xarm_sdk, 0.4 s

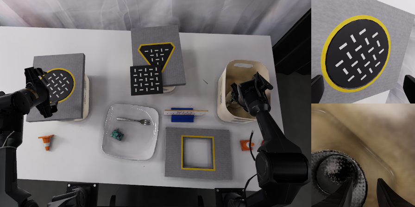R 396 -363 73, 8 -35 -93, -82 -56 13, 31. L 375 394 228, 52 14 -84, 81 24 54, 99. Camera 148 3 859, 29 2 -96, 4 -100 -1
right.set_servo_cartesian([396.1, -362.6, 73.2, 171.8, -19.2, -52.9])
right.set_gripper_position(263)
left.set_servo_cartesian([375.0, 394.3, 228.1, 147.2, 0.7, 106.0])
left.set_gripper_position(847)

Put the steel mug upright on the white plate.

right.set_servo_cartesian([396.9, -366.3, 70.7, 172.1, -19.9, -53.0])
right.set_gripper_position(267)
left.set_servo_cartesian([375.2, 394.2, 228.0, 147.1, 0.7, 106.0])
